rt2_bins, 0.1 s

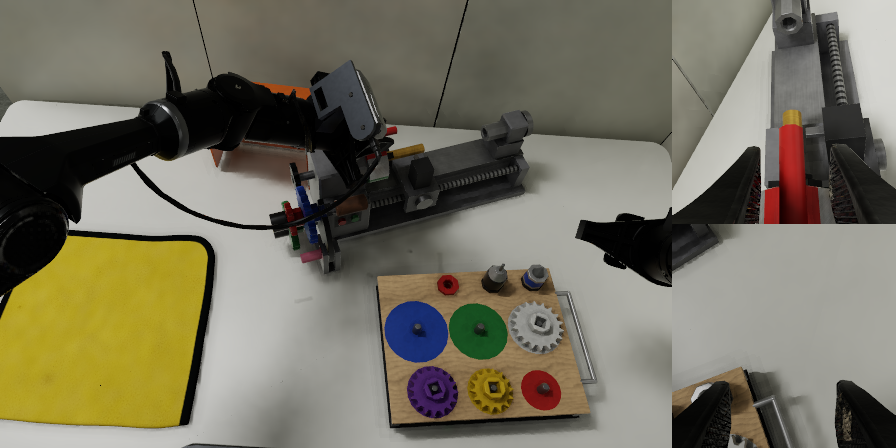R 297 -370 204, 56 -11 -82, -24 -97 -3, 43. L 460 -84 180, 37 -77 -52, -93 -34 -15, 27. Camera 6 -54 708, 51 3 -86, 6 -100 0

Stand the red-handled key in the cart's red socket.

0 128 128 128 128 128 128 142 128 128 128 128 128 128 255
